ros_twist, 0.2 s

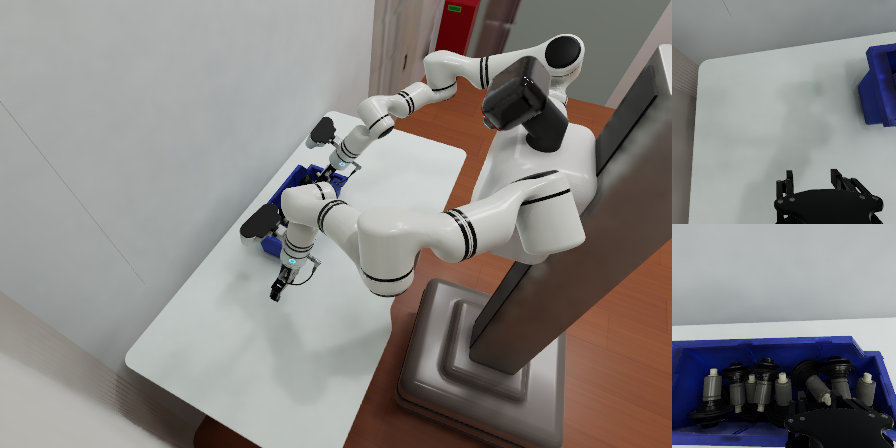R 504 -15 133, 50 4 -86, -2 -100 -6, 36. L 420 334 163, 25 9 -96, -10 -99 -12, 52. Camera 127 691 971, 25 -56 -79, -92 -40 0

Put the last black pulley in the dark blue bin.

right_twist: {linear: {x: -0.099, y: -0.281, z: 0.063}, angular: {x: -0.20, y: 0.40, z: -0.07}}
right_gripper: {position: 0.036}
left_twist: {linear: {x: 0.000, y: 0.000, z: 0.000}, angular: {x: 0.00, y: 0.00, z: 0.00}}
left_gripper: {position: 0.051}
